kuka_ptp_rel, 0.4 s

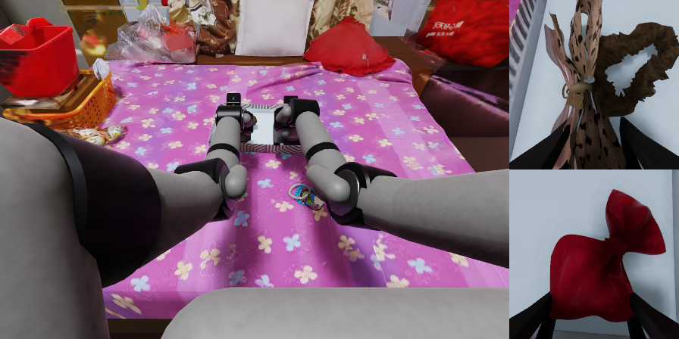R joints -27 -28 12 -56 -14 51 9, 697 -43 35, 59 1 -81, 0 -100 -1, 54. L joints -31 -19 15 -51 -13 40 2, 729 126 32, 69 2 -73, 1 -100 -1, 39. Torso joints 354. Base. Camera 63 59 556, 69 1 -72, 0 -100 -1

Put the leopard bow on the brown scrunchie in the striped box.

R: PTP_REL {A1 -1.74, A2 -0.30, A3 1.51, A4 2.42, A5 -0.20, A6 -1.07, A7 0.30}
R: GRIP(48.8)
L: PTP_REL {A1 -1.19, A2 -0.63, A3 0.98, A4 2.17, A5 -0.67, A6 -1.08, A7 -0.17}
L: GRIP(34.1)
